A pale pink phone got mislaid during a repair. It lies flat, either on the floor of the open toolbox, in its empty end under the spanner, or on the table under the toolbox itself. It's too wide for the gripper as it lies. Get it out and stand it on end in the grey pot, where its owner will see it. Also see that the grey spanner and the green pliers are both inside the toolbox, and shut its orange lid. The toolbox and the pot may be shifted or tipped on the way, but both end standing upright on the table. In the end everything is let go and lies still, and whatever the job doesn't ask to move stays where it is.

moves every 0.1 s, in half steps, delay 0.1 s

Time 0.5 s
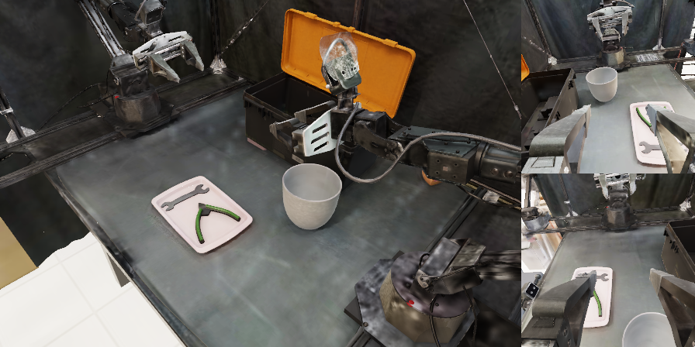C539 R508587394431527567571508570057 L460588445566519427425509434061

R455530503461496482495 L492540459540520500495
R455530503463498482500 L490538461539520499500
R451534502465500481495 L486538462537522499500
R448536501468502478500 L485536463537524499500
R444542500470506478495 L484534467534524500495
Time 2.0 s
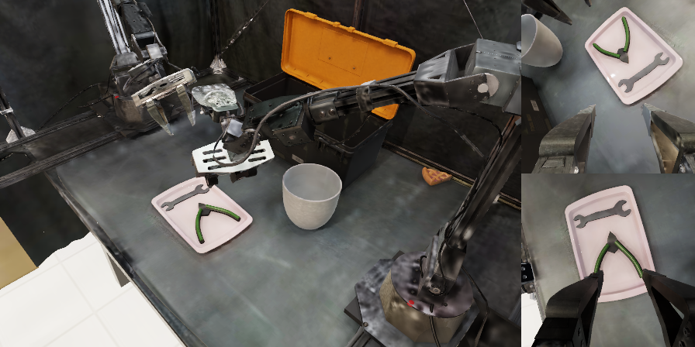C539 R477624392468586540589513543041 L453617431535574443407536490051

R455530489499514490500 L485508484515518500494
R447542483498518488500 L480514481517520501500
R461522487500510494500 L485504484510514499500
R466520485502510493493 L485502484508514500500
R469518488502512493493 L487502485510516499500
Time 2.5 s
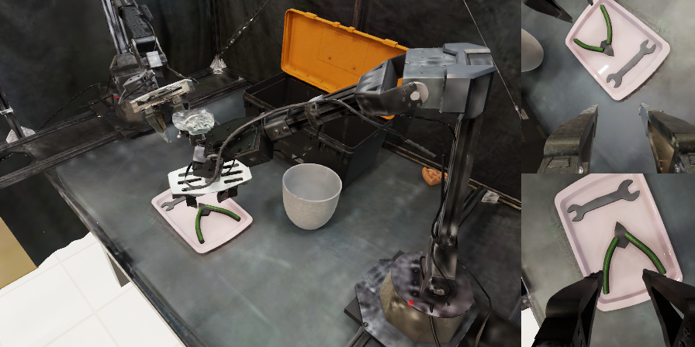C539 R470635390481590540595506531038 L450622430529581449407536504046

R468520485502512493500 L485504486510516499500
R469514486503510495500 L485500486508512500500
R474506489503508497500 L487496485506512498500
R477498494504504499500 L492492486502510499500
R482486497 L490496488504510499500
